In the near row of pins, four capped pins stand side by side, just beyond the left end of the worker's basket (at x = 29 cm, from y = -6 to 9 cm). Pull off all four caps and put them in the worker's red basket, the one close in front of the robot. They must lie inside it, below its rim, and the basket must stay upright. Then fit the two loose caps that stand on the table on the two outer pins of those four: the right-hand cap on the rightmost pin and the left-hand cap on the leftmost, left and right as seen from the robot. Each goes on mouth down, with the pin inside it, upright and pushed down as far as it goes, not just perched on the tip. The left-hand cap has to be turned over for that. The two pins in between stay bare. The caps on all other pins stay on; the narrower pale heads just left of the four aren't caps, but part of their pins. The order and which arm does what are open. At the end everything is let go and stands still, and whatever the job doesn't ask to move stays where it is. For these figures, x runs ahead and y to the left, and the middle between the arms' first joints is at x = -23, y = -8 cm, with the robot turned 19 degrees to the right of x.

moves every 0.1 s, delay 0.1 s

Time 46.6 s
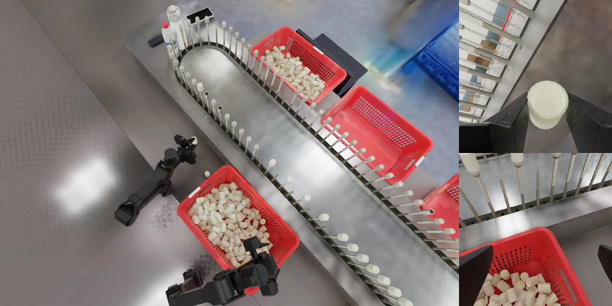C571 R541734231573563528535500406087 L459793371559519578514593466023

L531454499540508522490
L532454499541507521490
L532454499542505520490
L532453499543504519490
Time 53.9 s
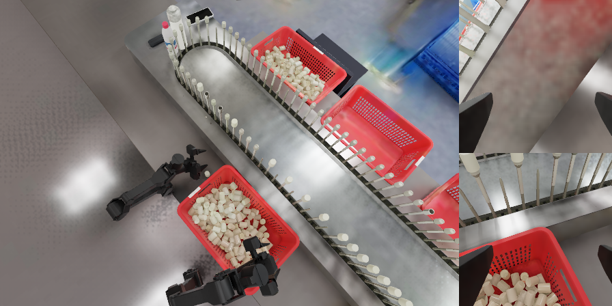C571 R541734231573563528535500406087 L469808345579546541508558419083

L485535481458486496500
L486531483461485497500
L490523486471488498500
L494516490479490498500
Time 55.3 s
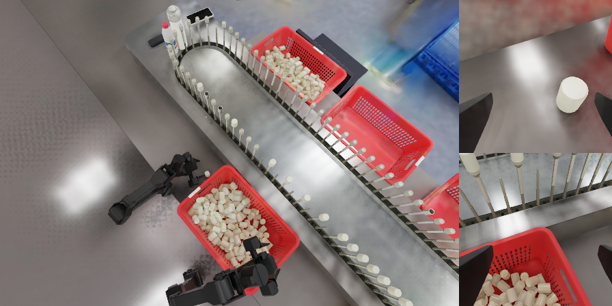C571 R541734231573563528535500406087 L465822336575561523526505404083

L511511489502511501500
L514509492499508500500
L515508494496505499500
L513510497496502499464
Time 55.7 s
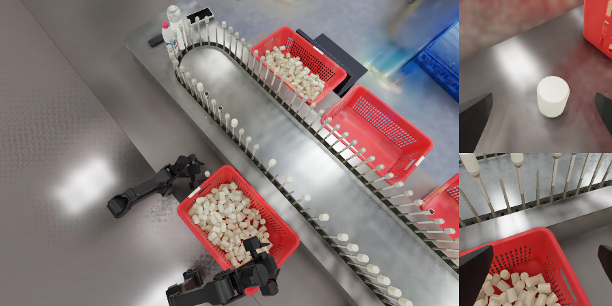C571 R541734231573563528535500406087 L469827332577563513514504401083

L510513497497501499464
L505509499499500500477
L501503500
L500500501500500500506
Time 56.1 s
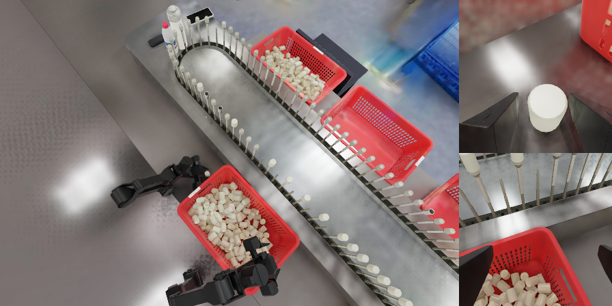C571 R541734231573563528535500406087 L472830332577563511513501401049

hold
hold
hold
hold
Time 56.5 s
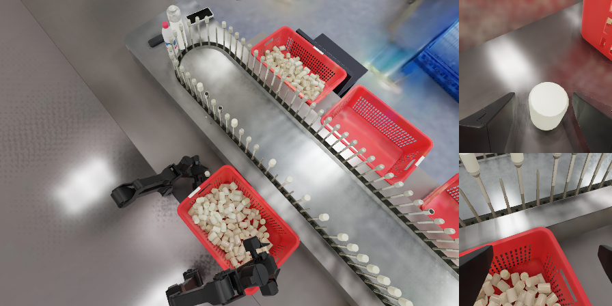C571 R541734231573563528535500406087 L472830332577562511513501401046

L500500499500500500460
L500500500500500500460
L500500500500500500467
L500500500500500500477
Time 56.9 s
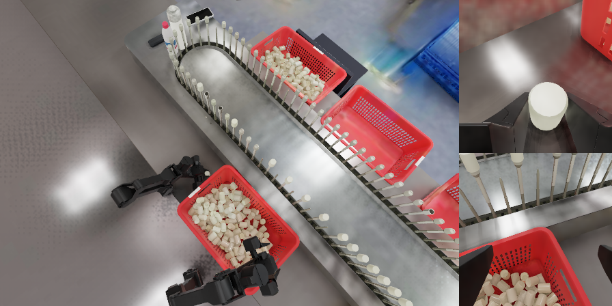C571 R541734231573563528535500406087 L472830332578562511513501401023

L500500500500500500477
L500500500500500500477
L499494501
L499487502502501501490
L499476513514507505490
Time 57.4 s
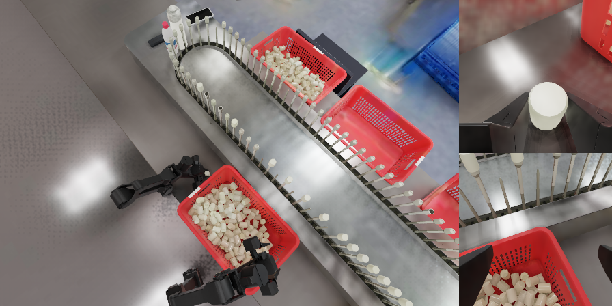C571 R541734231573563528535500406087 L472828332577563511513502401023

L498468523526514509490
L504454528528518510490
L511445526525519510490
L520441518514514507490
